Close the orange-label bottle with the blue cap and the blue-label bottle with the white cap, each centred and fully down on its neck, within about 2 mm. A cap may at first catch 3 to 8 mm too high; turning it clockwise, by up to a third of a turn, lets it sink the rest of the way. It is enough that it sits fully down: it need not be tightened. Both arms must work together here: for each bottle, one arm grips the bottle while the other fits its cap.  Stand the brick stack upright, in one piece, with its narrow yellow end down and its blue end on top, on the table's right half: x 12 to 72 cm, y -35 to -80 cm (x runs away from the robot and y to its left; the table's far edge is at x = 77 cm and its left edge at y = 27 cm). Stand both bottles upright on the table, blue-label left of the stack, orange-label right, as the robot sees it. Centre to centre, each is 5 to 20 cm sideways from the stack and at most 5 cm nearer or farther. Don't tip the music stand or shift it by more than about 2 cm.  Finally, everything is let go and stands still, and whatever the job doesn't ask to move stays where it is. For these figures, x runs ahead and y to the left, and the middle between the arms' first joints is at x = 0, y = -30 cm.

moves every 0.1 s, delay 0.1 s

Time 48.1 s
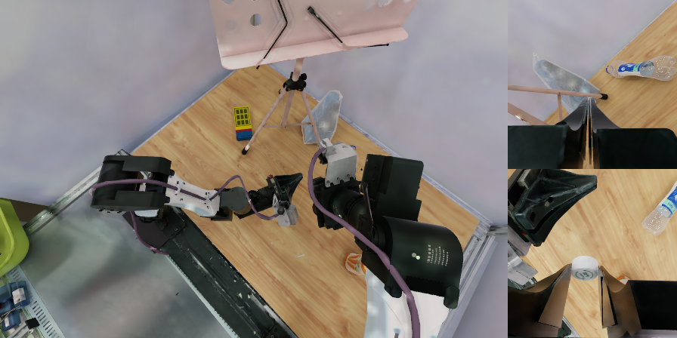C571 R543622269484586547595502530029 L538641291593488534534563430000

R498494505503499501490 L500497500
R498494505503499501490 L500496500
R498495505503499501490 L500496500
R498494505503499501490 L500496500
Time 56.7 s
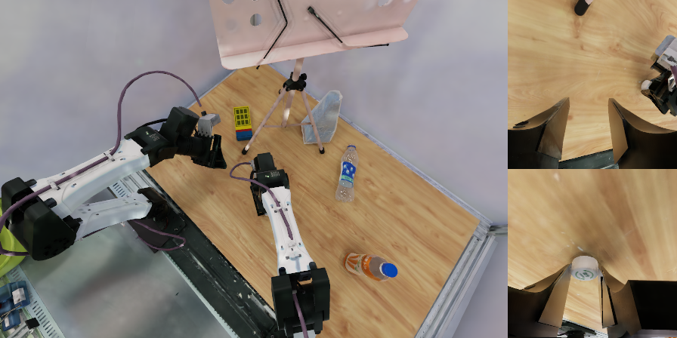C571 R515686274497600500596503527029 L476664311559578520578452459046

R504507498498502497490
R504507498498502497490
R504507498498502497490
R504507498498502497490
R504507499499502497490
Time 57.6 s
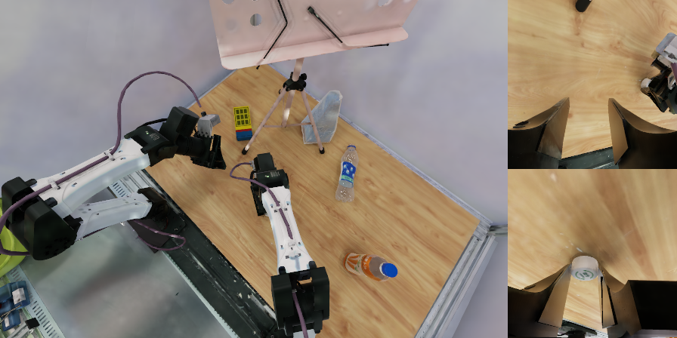C571 R516687274498600500596502527029 L475664311559579519578452460046

R504506498499501497490
R504506498498501498526
R504506497498501498526
R504506497498501498525
R503506498
R503506498
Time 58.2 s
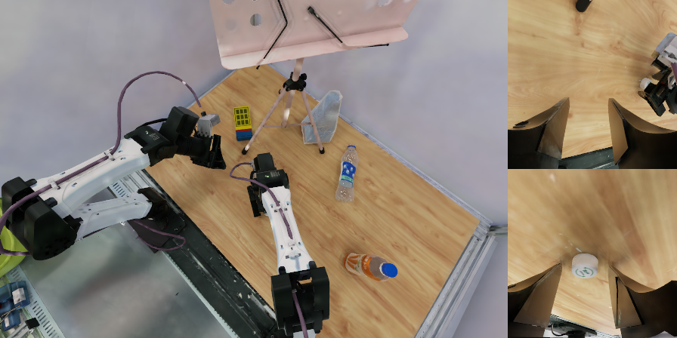C571 R516687274498600500596502527054 L475664311559579519578452460046

R503506498
R503506498
R504493498499501498532
R506481498500502497532
R522462496508504495523
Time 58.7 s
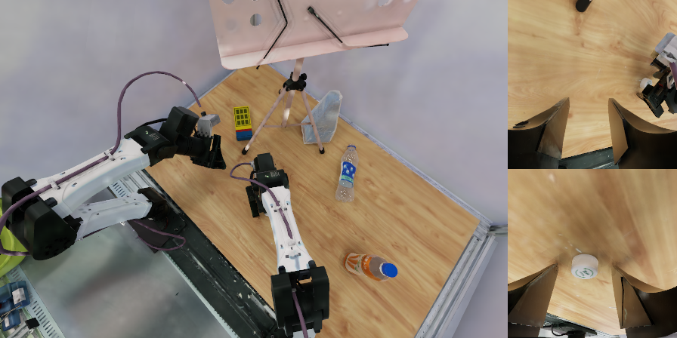C571 R516687274498600499596502527074 L475664311559579519578452460046

R538444495515507494500
R562436501525511492500 L509500492496503503500
R580434511533515491500 L518501484493505506500
R589446529534517491500 L535502467487509514500
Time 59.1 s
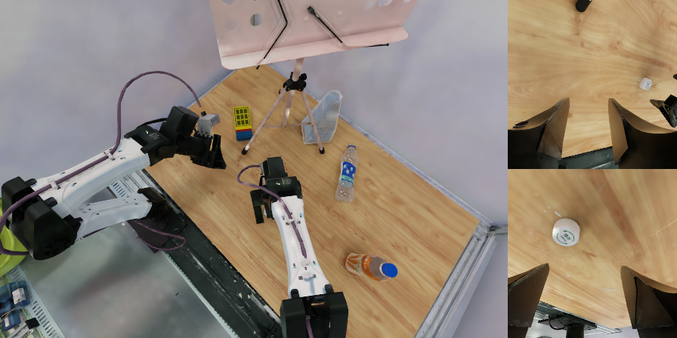C571 R525676269503600508598496520085 L476664311558579518578452460046

R590460539530517491500 L546505452484511522500
R586472548526516492500 L553507443485510530500
R584475549523514493500 L552509441489506535500
R583473552523514494500 L546510443495502538500
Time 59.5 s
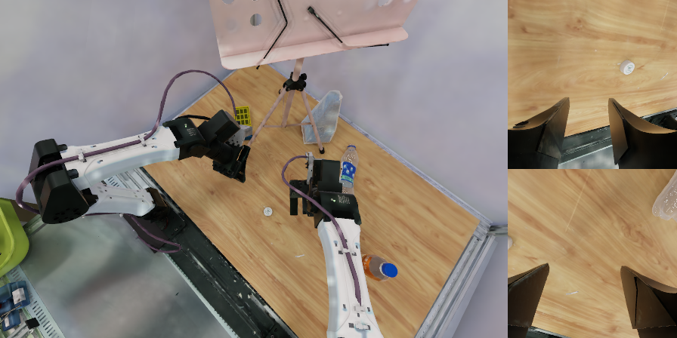C571 R552665276513594531599488497085 L495662296545589497578459452046

R584473555523514494500 L539511447500499538500
R575482553520512495500 L527517456504496535500
R565491551518509496500 L518523463507495532500
R546501548514505497500 L502533476508495526500
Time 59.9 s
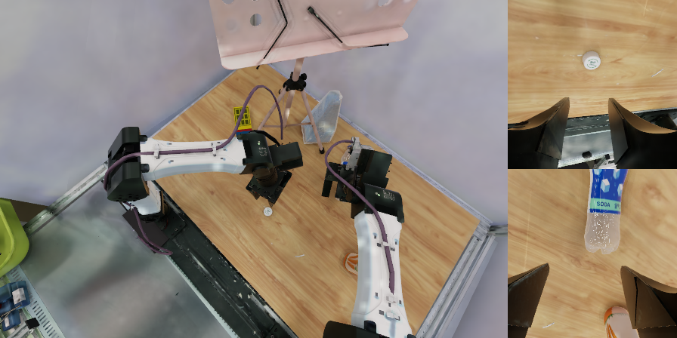C571 R577661288523587544596485478085 L515664279519598492583480448046

R532506544511502497500 L493539486508495520500
R520505537509500498500 L486536496506496514500
R514502532508500498500 L486530501506497510500
R511494523507500498500 L487524501505499508500
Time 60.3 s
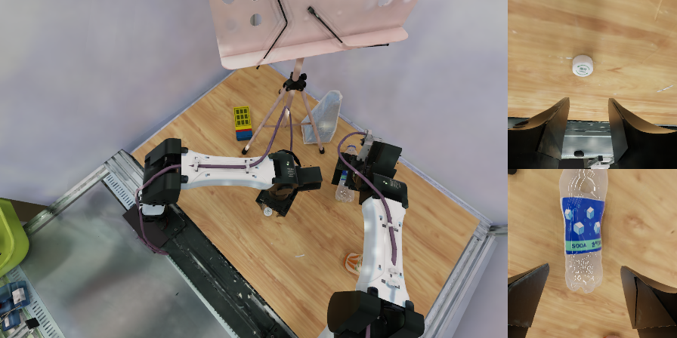C571 R586667298526584547595486474085 L518672273504600496587494451046

R510488518507500497500 L487521501504500507500
R508486513507500497500 L486519500504501507500
R507486511506500498500 L486517499503501507500
R507486511506500498500 L485517499503501507500
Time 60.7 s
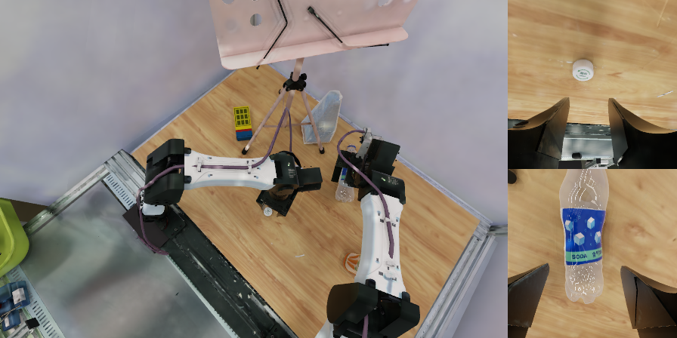C571 R587668300526584548595486474085 L518674274504600497588495452046

R507487510506500498500 L485517499503501507500
R507487510506500498500 L485517499503501507500
R507487510506500498500 L485516499503501507500
R507487510506500498500 L485516499503501507500
R507487510506500498500 L487514499503501506500
R506487509505500498500 L490511499503502505500
